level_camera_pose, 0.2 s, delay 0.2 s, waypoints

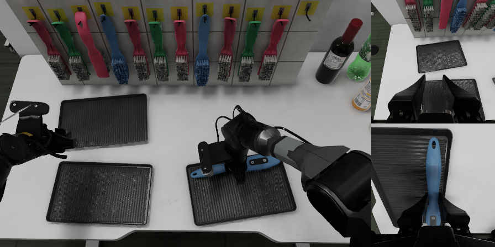R 96 822 293, 1 100 -2, -14 2 99, 22. L -328 685 326, 6 83 56, 100 -1 -10, 38. Camera 853, -3 89 46, 100 3 0
R524705323501600498486502599022 L418671332506583556600499490038

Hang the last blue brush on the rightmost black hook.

R526692327492599507497493600000 L418671332507582556599499489038
